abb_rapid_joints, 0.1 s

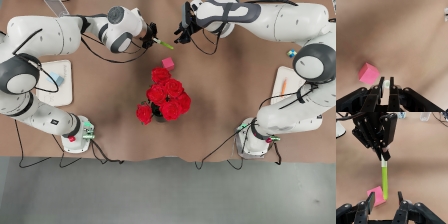R joints -1 15 41 -120 45 149 -89, 469 -54 231, -1 64 -77, 100 1 0, 49. L joints -22 8 -24 -129 2 165 -108, 457 62 225, 31 -36 -88, 81 -39 44, 15. Camera -158 -11 1122, 23 0 -97, 1 -100 0
T_ROB_R: MoveAbsJ [-1.2,14.9,41.2,-120.2,44.8,149.1,-88.9], vmax, fine, tool0;
T_ROB_R: g_MoveTo 49.4;
T_ROB_L: MoveAbsJ [-21.9,7.8,-24.0,-129.4,2.1,164.6,-107.9], vmax, fine, tool0;
T_ROB_L: g_MoveTo 15.0;

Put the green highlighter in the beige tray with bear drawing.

T_ROB_R: g_MoveTo 49.8;
T_ROB_L: MoveAbsJ [-22.5,9.8,-23.2,-127.2,3.5,165.7,-109.2], vmax, fine, tool0;
T_ROB_L: g_MoveTo 0.0;
